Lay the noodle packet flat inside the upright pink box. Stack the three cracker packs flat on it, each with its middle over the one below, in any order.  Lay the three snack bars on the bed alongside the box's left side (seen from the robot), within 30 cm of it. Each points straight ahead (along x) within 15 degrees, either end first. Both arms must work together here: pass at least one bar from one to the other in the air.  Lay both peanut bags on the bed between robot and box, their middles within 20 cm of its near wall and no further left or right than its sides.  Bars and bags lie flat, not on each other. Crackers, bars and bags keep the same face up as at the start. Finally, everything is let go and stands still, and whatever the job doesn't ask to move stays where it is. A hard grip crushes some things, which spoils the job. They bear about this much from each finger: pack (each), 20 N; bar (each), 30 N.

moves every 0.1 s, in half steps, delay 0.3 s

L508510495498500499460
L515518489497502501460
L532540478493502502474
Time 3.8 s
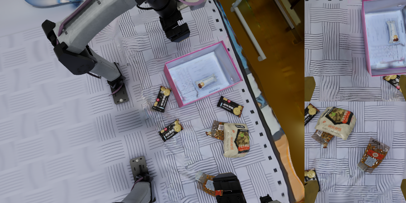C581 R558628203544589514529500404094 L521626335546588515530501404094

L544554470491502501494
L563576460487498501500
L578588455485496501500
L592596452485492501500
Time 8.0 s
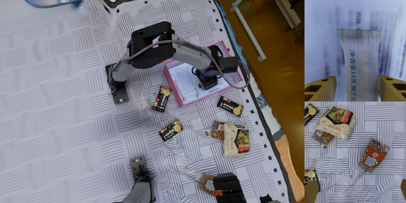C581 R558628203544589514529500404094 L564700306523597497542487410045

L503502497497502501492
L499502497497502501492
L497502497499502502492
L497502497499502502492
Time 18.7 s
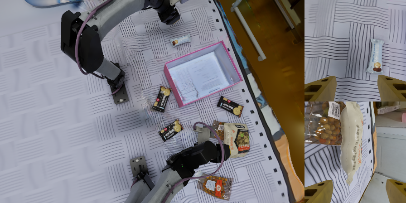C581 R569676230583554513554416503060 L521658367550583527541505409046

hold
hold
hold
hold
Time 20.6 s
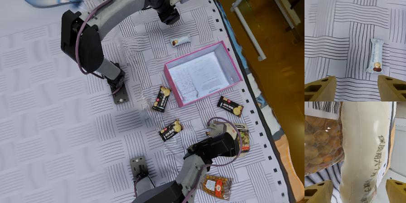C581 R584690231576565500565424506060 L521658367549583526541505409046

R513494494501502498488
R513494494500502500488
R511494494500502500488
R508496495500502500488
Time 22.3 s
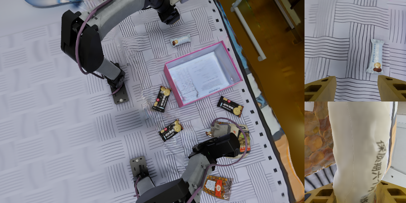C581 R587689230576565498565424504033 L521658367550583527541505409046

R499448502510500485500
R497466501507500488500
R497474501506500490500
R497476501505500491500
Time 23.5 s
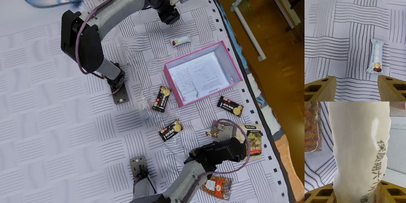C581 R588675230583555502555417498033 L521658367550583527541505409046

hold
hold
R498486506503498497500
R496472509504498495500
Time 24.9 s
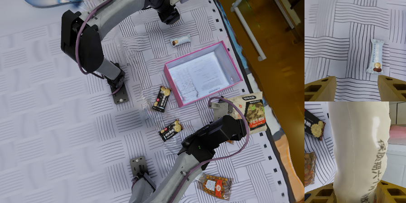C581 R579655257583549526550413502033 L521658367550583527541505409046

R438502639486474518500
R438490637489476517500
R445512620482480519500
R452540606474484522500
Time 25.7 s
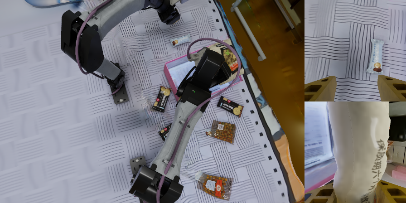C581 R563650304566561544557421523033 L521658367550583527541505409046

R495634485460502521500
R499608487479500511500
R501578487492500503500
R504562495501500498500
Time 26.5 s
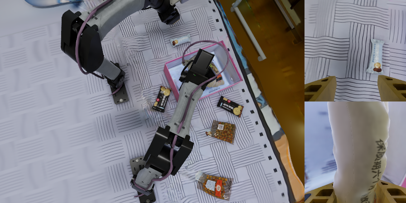C581 R562682306556579525567439542041 L521658367550583527541505409046

R486564486484496507500
R483572483481496510500
R484576481479496511500
R483580478476496512500
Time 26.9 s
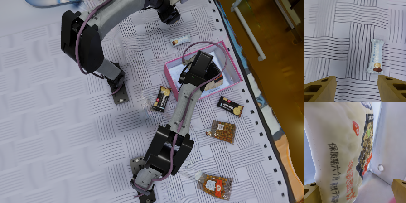C581 R562683307557577529566436539074 L521658367550583527541505409046

R483578476477498510500
R483570476479498511500
R485562477479498509500
R485558479479498509500
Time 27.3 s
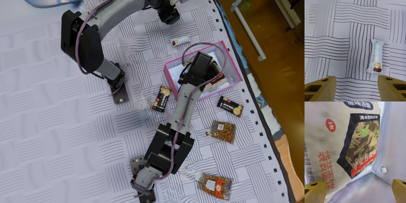C581 R562686307557577528566437540074 L521658367550583527541505409046

R485558479479498509500
R485558479479498509500
R486550480482498508500
R489530485487498506500
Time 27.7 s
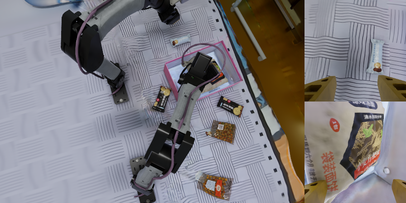C581 R562687307557578527566437541074 L521658367550583527541505409046

R491510490492498503500
R495502496
R496500500
R497498503
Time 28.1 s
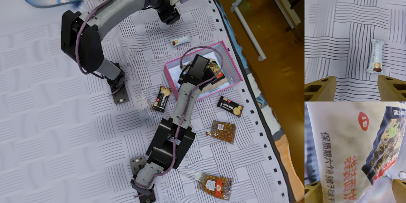C581 R561693305554581522569443545074 L521658367550583527541505409046

R499496504
R500496504
R503496503
R503496503
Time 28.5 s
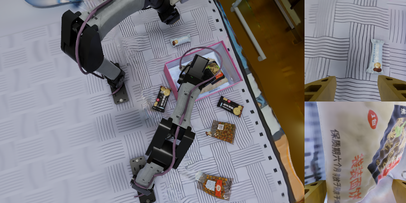C581 R560694304553582520569444546074 L521658367550583527541505409046

R503496503
R503496503
R503496503
R501496503
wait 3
R490492498502498501500
R480486496
R474472494504496500500
R469456490505496498500
R471424491513496494500
R477396493519496490500
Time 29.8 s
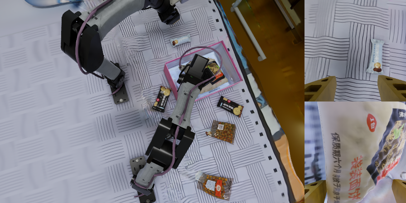C581 R559694304553582521568444547074 L521658367550583527541505409046

R479376492523498490500
R479370492526498489500
R478368489528498489500
R476370484528498489500
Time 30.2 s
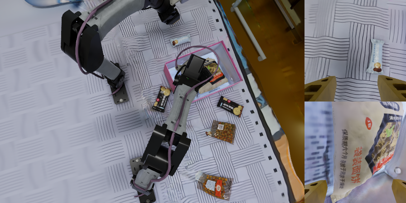C581 R555686304553581525566441547074 L521658367550583527541505409046

R470374471531502493500 L509500488500504500523
R464380460534508496500 L518500477500508500523
R447404426543524510495 L538500452500516500512
R435424397553538525495 L552500432500524500500
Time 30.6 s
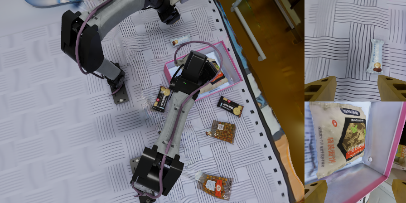C581 R553666304557573537562432539074 L521658367550583527541505409051

R424454370558550538500 L570500407500532500500
R419470359566556545500 L579500396500536500500
R416488356571558549500 L587500386499538502500
R416498358574558552500 L592500385499538502500
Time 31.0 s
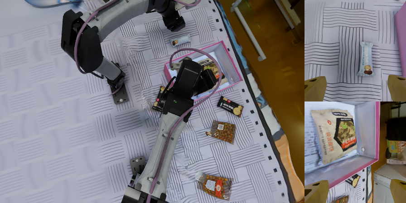C581 R545652292559567545568429518070 L528658360552583521531505405069

R421524366576560559500 L595502389501536503500
R424548374576564564500 L595502389501534503500
R438590394561566569500 L595502389502532501500
R450618414546566569500 L597500389500530500500
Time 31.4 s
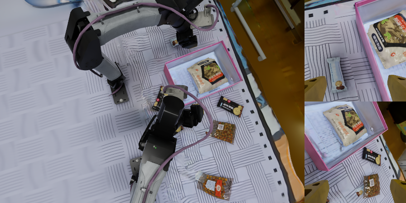C581 R531650268557564551581446478070 L543658340555583507506504400069

R466624438529562565500 L597500389501528498500
R472620451516558558500 L598498390501526498500
R478596463510550545500 L597500388501524496500
R482582469505544536500 L597500388502522494500
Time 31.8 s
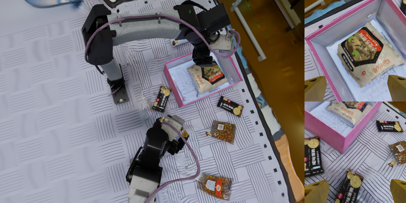C581 R521662251553567552580482443070 L559658319554584494483504402069

R486560475503534527500 L595514389501518496500
R491546479502528518500 L595524389501516498500
R492526486505518510500 L587550403501512503500
R495518490504512506500 L576572414502508507500
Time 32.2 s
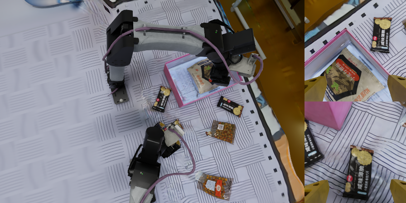C581 R518678245547578541567499425070 L575658300554583484466504406069

R499512491503508503500 L555586436503504510500
R501510492 L545590451504500512500
R501510492 L533576465505498510500
R501510492 L529560475504498506500
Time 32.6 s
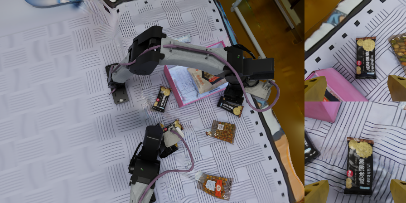C581 R517681244546581538560503420070 L589666283551584479456503410069

R500506494 L517544483
L514534486503498503500
R502496501 L513520490
L512512492
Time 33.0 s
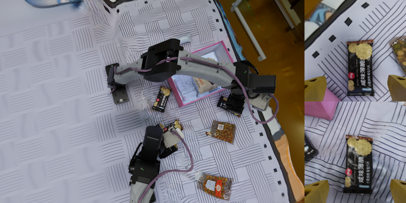C581 R516682244545581537560503420070 L593678277545587479455502411069

L504510495
L504510495
L501510496
L503510497
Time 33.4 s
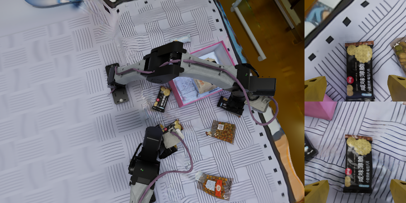C581 R516682243545581537559504419070 L594681276544587479454502411069

L501510496
L503508497
L503504499
hold
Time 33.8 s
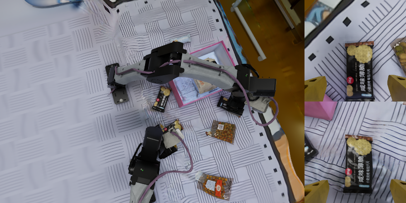C581 R516682243545581537559504419070 L594681276544587480455502411069

hold
hold
hold
hold
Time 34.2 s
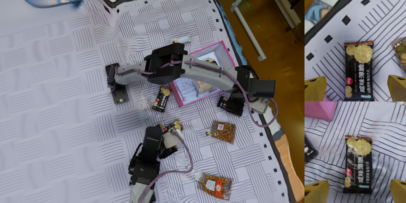C581 R516682243546581537559504419070 L595682276544588481456502410069

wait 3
L503512497
L507526494500500504500
L513552490501500509500
L516576487501500513500
L508582486501502513500
L502576490501502513500
L501560492502500511500
L507546492502500507500
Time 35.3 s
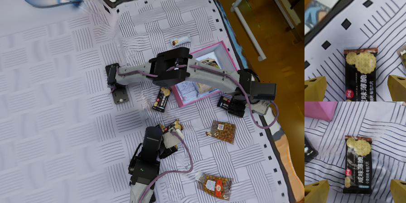C581 R516682243546581537559504419070 L598689274542589481455502411069

L505536493
L498536495502500507500
L497524497500500506495
L496514499500500504495
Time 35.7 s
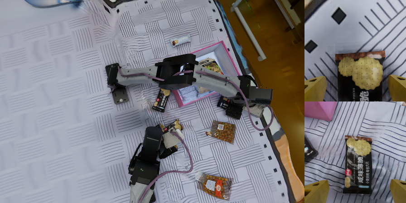C581 R516682243546581537559504419070 L600698273538590481455500411069

L494508500500500504495
L491508501500500504495
L491508501500500504495
L491508501500500504495
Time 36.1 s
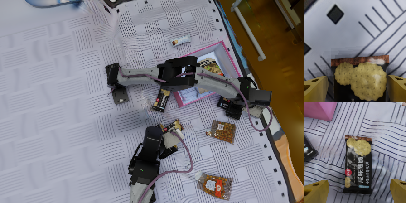C581 R516682243546581537559504419070 L601702272537591481455500411064

L491508501500500504495
L492508499500500504495
L492508499500500504495
L494508500501500503495
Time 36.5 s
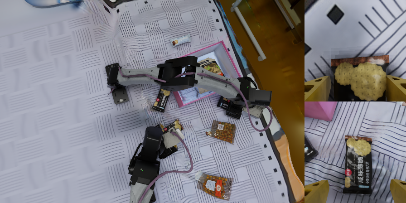C581 R516682243546581537559504419070 L601702272537591481455500411058

L494506500501502503495
L496506500
L496506500
L496506500
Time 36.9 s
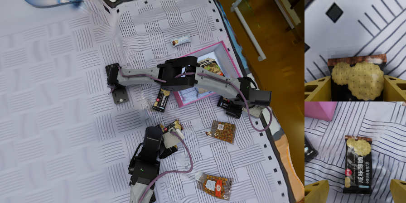C581 R516682243546581537559504419070 L600702272537591481455500411052

L496494500500500500500
L496482500
L496458500500500496500
L496434500499500491500
L496418500498500489500
L498402499498500484500
L507398498497500480500
L513400499497500480500
L513416499496500481500
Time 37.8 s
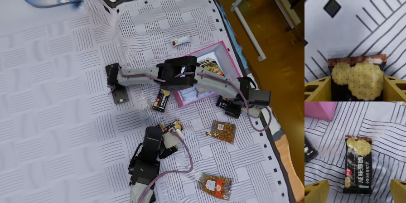C581 R516682243546581537559504419070 L598701273535592481455499411051

L513430501498500484500
L511436500498500484500
L511436500498500484500
L513436501498500484500
